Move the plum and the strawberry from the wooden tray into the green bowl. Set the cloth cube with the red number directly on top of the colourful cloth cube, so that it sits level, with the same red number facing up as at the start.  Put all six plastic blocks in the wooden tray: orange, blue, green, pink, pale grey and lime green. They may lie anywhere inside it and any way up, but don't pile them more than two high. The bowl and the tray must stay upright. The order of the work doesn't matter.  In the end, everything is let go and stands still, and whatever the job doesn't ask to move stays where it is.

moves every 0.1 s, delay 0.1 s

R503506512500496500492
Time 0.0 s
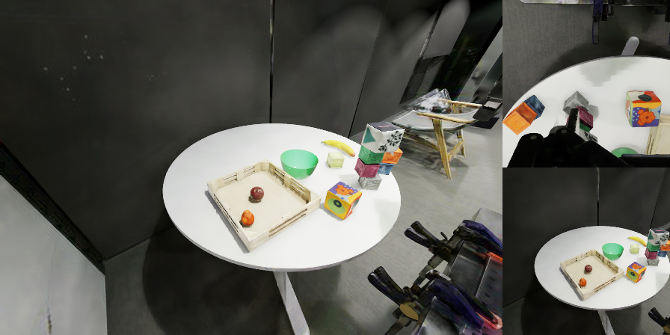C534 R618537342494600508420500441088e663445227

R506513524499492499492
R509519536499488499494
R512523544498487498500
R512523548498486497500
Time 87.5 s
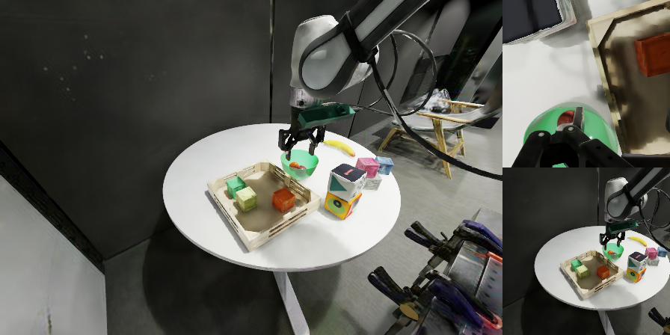C534 R538579376503600501404503472080e604451300

R551487498499507503500
R549488498499507503500
R549489498499507504500
R549490499499507504500
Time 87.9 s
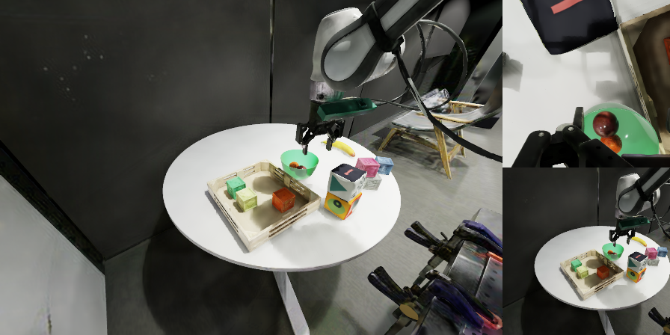C534 R552576379503600501402504480080e610447298

R548491498499506504500
R549492499499505504500
R549493499499505504500
R547494499499505504500
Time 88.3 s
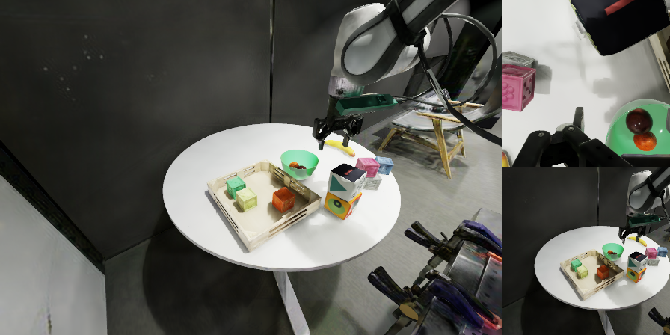C534 R566575382503600501401503488080e615444297

R547496499499506504500
R547498500499506504500
R545499499499506504500
R545502500500506504500
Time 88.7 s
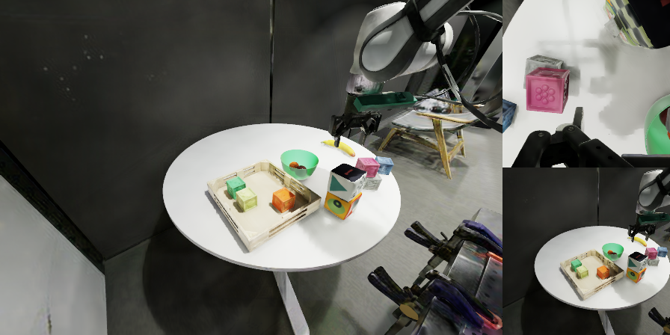C534 R580575385503600500400503496080e620443297

R545504500500506504500
R539504499500505504500
R534507498500504504500
R527508497500503504500
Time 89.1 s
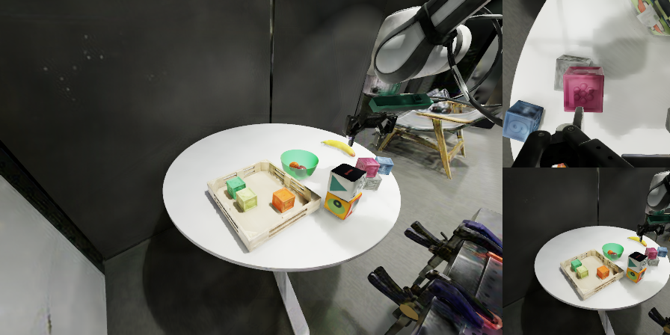C534 R593577388503600500400503504080e623442297

R522509496500502504500
R517511496500501503500
R513512497500500503500
R510513498500500503500
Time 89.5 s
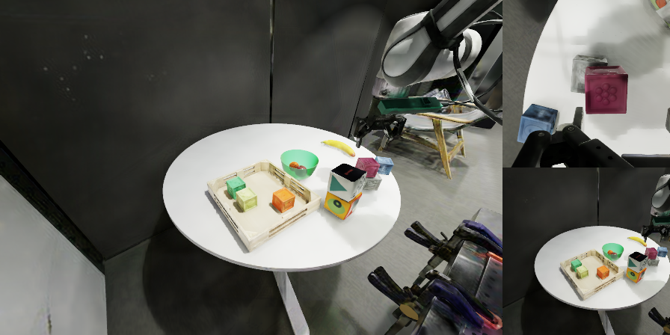C534 R600579388503600500400503507080e624442298

R507511498500499503500
R506511498500499503500
R505510498500499503500
R505510497500499503500
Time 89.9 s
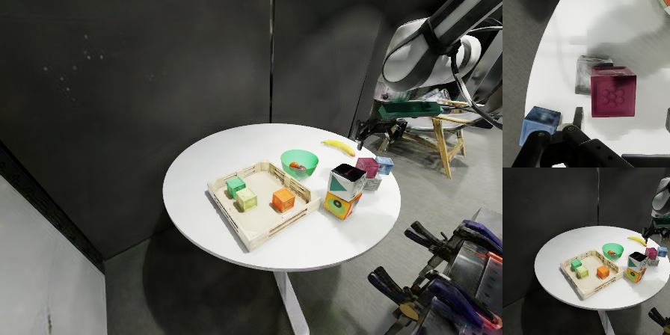C534 R602582389503600500400503508080e624443300

R504510497500499503500
R504510497500499503500
R503508497500498503500
R503506497500498503500
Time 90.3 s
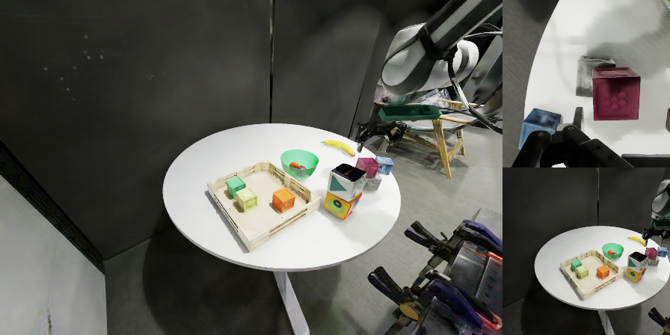C534 R602584389502600500400502508080e623444301

R502504497500499503500
R502502497500499503500
R502502497500499503500
R502501497
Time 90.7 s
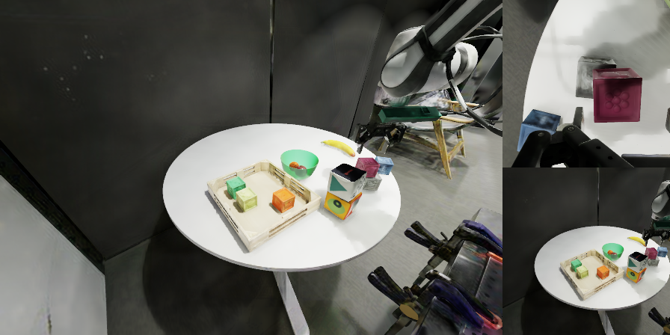C534 R602585389502600499400502508080e623444301

R501501497
R500500498
R499499498
R498498499
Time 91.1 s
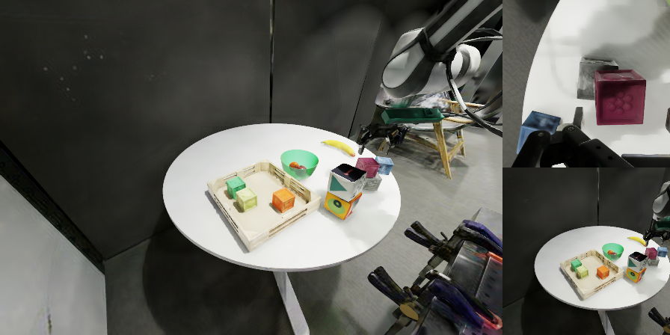C534 R603586388500600499400500507080e623444301

R499498499
R500498499
R500498500
R500498500
R500498500
R500498499
hold
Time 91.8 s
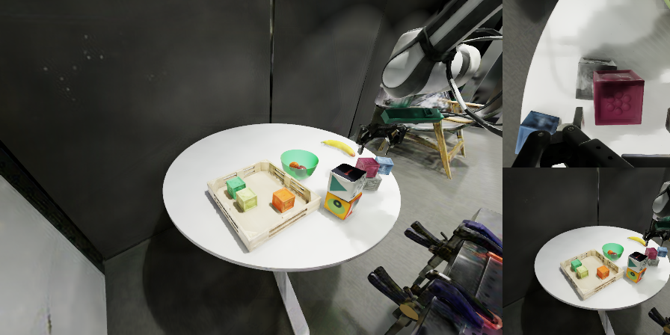C534 R603585388500600500400500507080e623444301

hold
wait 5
R500510500500498500500
R500519500500497500500
R500524501500496500500
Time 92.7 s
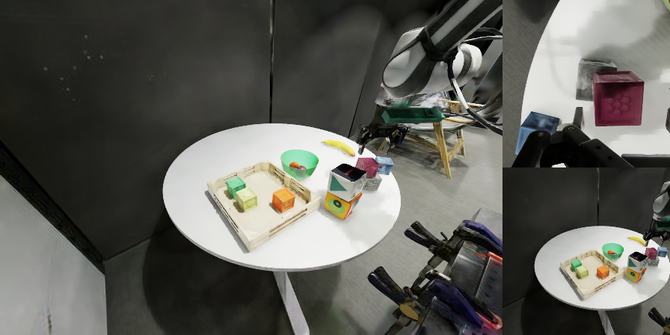C534 R603586387500600499400500507080e623444301

R501528503
R501528505
R500525506
R500520507
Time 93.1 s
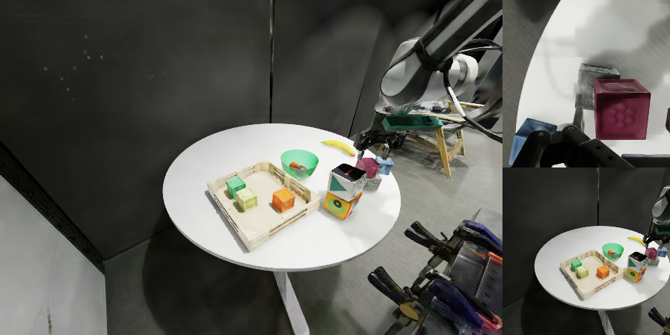C534 R603591386499600499400499505080e623446304

R499517507
R499516508
R499516508
R499517508
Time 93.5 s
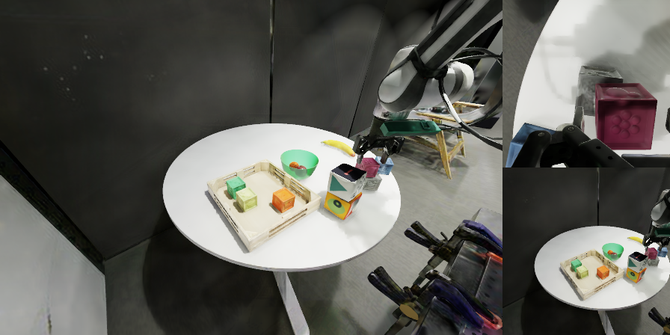C534 R603594386500600499400500504080e622447306

R499517508
R499514508
R499512509
R499509509
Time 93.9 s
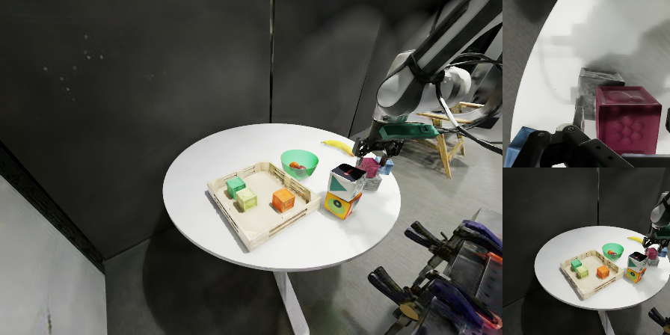C534 R603596386500600499400500504080e621448307

R499508509
R498508509
R498508509
R499507508
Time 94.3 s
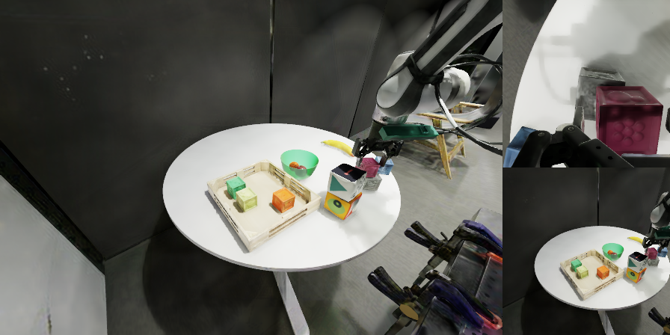C534 R603597386500600499400500504080e621448307

R499506507
R500504504
R500501502
hold
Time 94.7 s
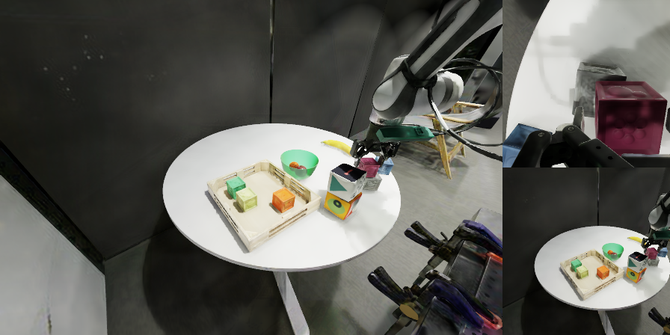C534 R603599388500600499400500503080e620450309

R500498499
R500498499
R500498498
R500498498
R500498498
R500498498
R500498498
R500498498
R500497498500500500460
R500497498500500500460
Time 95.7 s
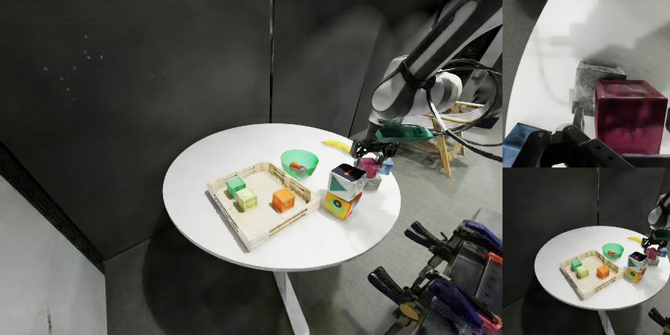C534 R603599388500600499400500503078e620450310

R500496498500500500460
R500496498500500500460
R501497497500500500460
R501497497500500499460
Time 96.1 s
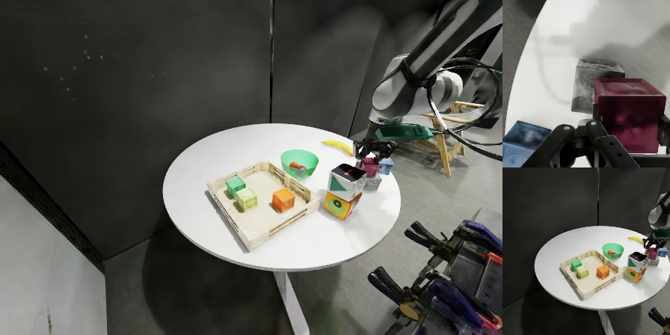C534 R603598389500600500400500503049e620450309

R501485496500500499460
R501472496500500499460
R497453494
R495438490
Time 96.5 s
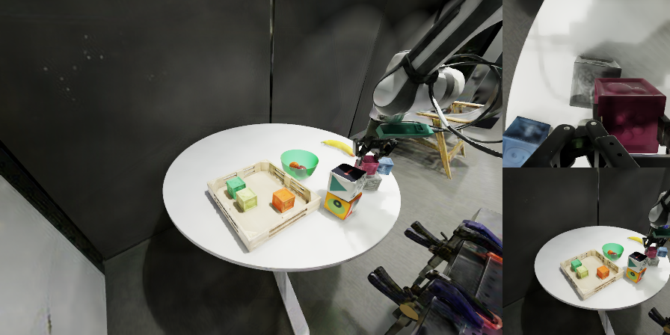C534 R602595390499600501400499503049e621448307

R484433484499497498490
R475434479499495498490
R464444473499493497490
R457454470499492497490
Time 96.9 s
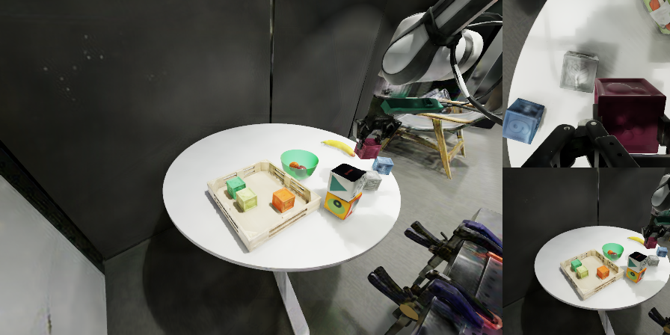C534 R595576388497600501400497498049e625442297

R456469471499493496490
R459479473499494496490
R465487477499495495490
R467491480500495495490
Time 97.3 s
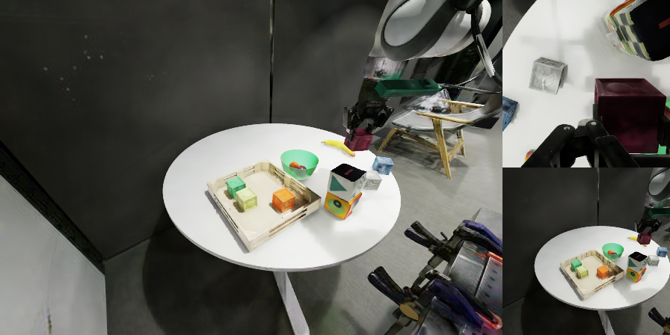C534 R580565380496600500401496489049e626438288

R466493482500495495490
R466493484500495496490
R463494485500495496490
R462496485500495496490
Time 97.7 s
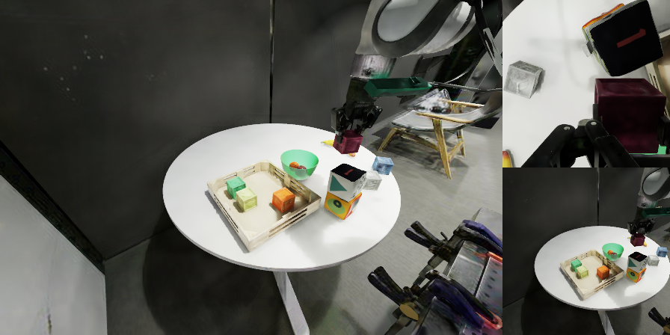C534 R569564374496600500402496481049e624438286

R462497486500495495490
R461501487500495495490
R459505488500495495490
R460509490500495495490
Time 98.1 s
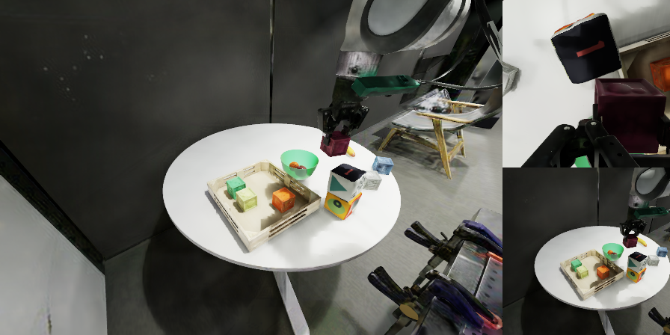C534 R556562367496600500404496474049e622438285

R459513490500495495490
R458515491501495495490
R460516492501495495490
R458518492501495495490
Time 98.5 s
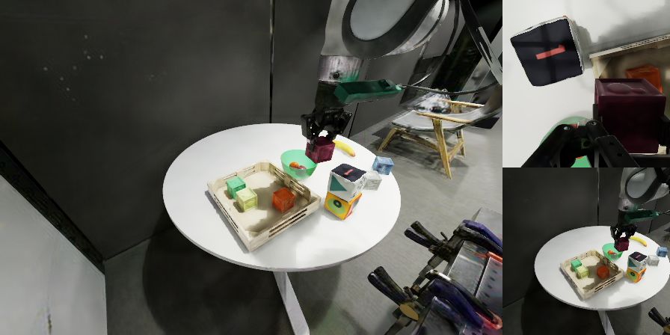C534 R544563362496600499406496466049e617439287

R457519492501496495490
R458520494501496495490
R458524494502496496490
R458526494502495496490
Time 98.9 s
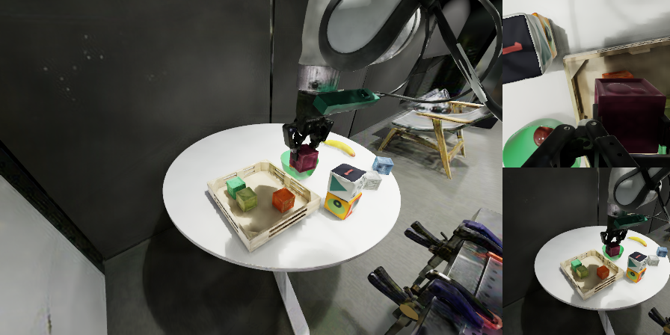C534 R532567356496600498409496460049e611442289

R460527494502496496490
R459531495502496496490
R458534496503496497490
R459535497503496497490
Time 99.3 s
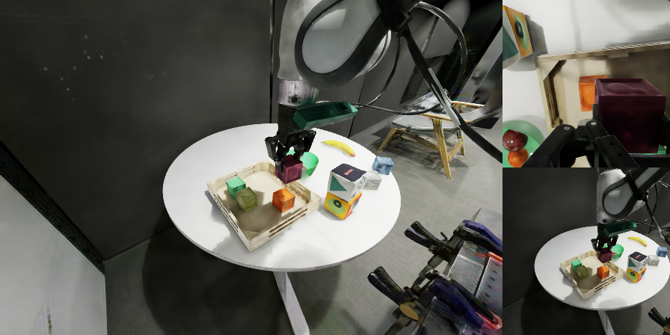C534 R521572351498600497412497454049e605446292

R461540498503496497490
R463543498503496497490
R465544499503497498490
R469548500503498498490
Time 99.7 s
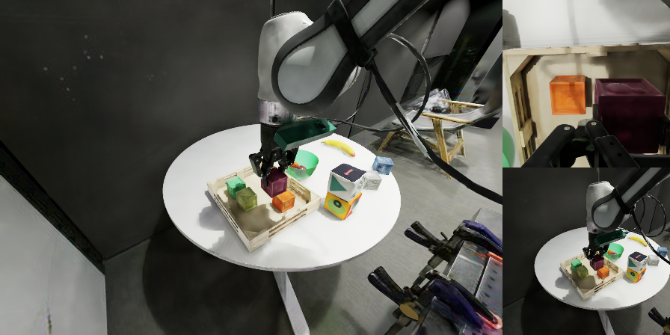C534 R511581347498600497415497448049e597452295

R473552501503499498490
R478548503504500497490
R483546505504500497490
R486541506504501498490
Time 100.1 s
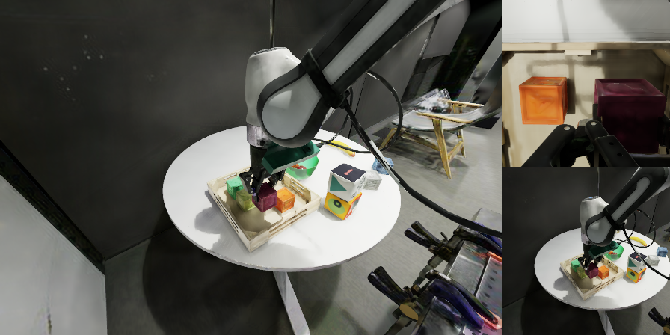C534 R505593345498600497416497445049e590459298

R489536507504501498490
R492532507504502498490
R494528507504502498490
R495525507504502498490
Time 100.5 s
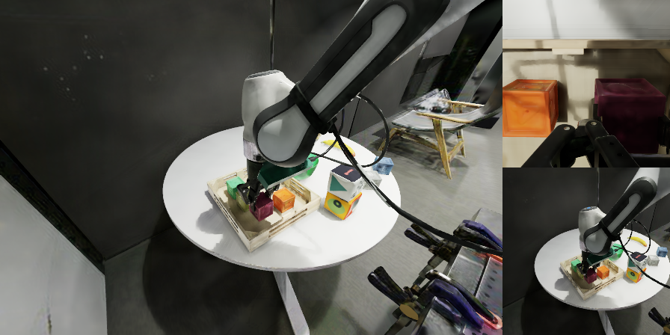C534 R503601345498600497416497445049e586464300

R496520507504501497490
R497519507504501497490
R497518507504501497490
R497518507504502498490
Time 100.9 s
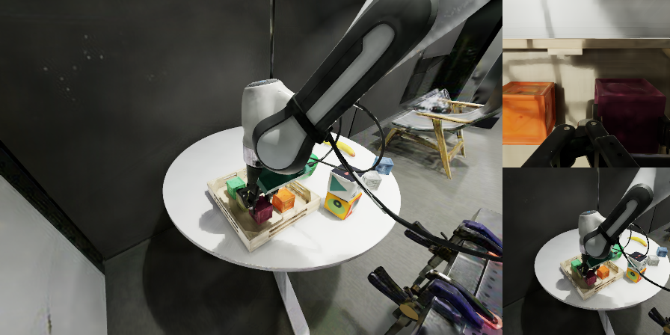C534 R503604345498600497416497445049e585467301

R497519506504502498490
R497519506504502498490
R498517506504501497490
R498514506504501497490
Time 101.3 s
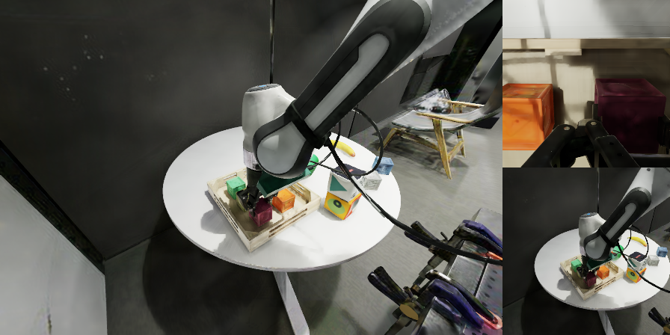C534 R503607345498600497416496445049e584468301

R497512507504501497490
R498511507504501497490
R498511506504501497490
R499511506504501497490
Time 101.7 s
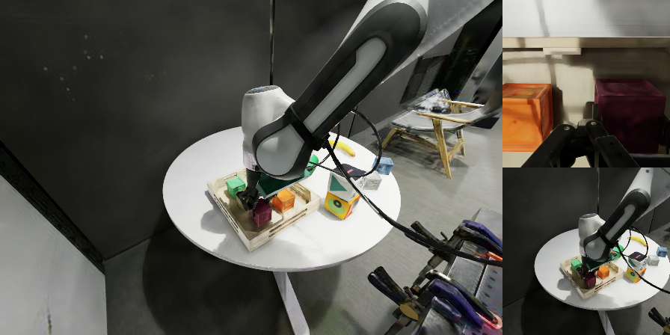C534 R502607346498600497416497445049e584469302

R499510504503501498490
R498507503
R498504502
R499500502
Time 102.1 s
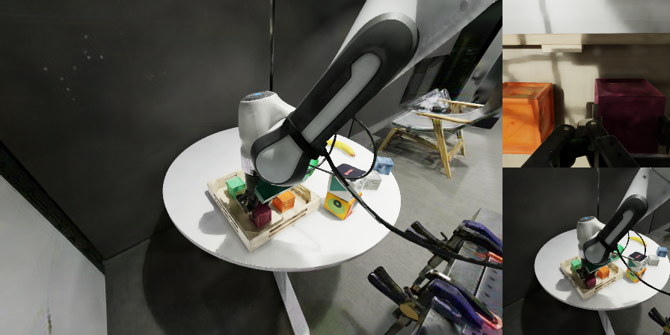C534 R502610346500600500416500446049e582471301

R500499501
hold
hold
hold
